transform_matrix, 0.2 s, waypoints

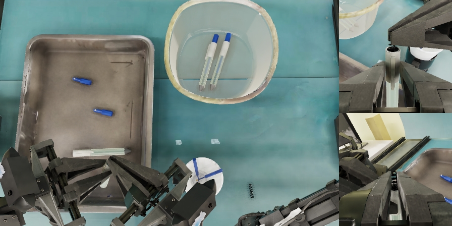R -79 85 210, 69 72 0, 68 -65 -35, 5. L -85 105 178, 41 -85 -34, -88 -46 11, 14. Camera -157 -4 812, 26 0 -97, 1 -100 0
right matrix: 0.258 0.677 0.689 -0.079 -0.241 -0.646 0.725 0.085 0.936 -0.353 -0.003 0.210; gripper: 0.005
left matrix: 0.247 -0.880 0.406 -0.085 -0.256 -0.463 -0.848 0.105 0.935 0.106 -0.340 0.178; gripper: 0.014

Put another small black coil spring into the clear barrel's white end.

right matrix: 0.258 0.677 0.689 -0.080 -0.241 -0.646 0.725 0.085 0.936 -0.353 -0.003 0.210; gripper: 0.022
left matrix: 0.248 -0.880 0.405 -0.085 -0.255 -0.463 -0.849 0.105 0.935 0.107 -0.339 0.178; gripper: 0.000
